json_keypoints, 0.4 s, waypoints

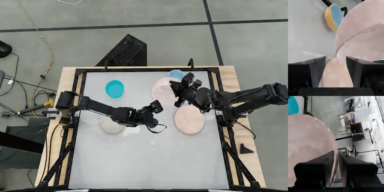R 107 -116 292, 68 71 -15, 30 -9 95, 6. L 53 -49 145, 62 -64 -45, 0 -57 82, 37. Camera -297 5 1016, 42 1 -91, -1 -100 -2
{"right": {"points": [24.4, -201.0, 310.5, 102.6, -114.4, 279.4, 110.6, -116.7, 304.4]}, "left": {"points": [-21.3, 28.2, 199.7, 53.2, -65.2, 168.7, 53.0, -32.4, 122.0]}}

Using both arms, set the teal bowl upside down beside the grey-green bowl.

{"right": {"points": [22.4, -207.5, 299.6, 101.8, -120.6, 274.1, 105.6, -120.6, 293.8]}, "left": {"points": [-23.6, 45.7, 205.8, 50.1, -46.5, 169.6, 47.0, -12.7, 123.1]}}
